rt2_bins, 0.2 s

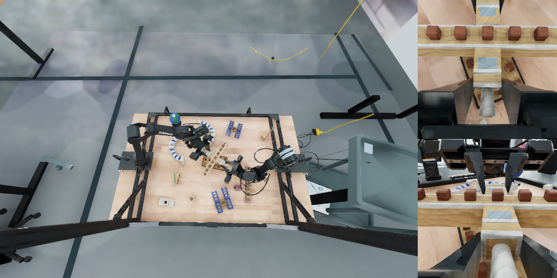R -20 -64 79, 53 83 -16, 85 -53 0, 31. L 42 36 82, -34 -54 -77, -85 53 1, 31. Camera -290 22 1046, 41 1 -91, 2 -100 0

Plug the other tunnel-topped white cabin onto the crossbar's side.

0 126 125 128 126 128 128 168 129 127 128 128 128 129 169
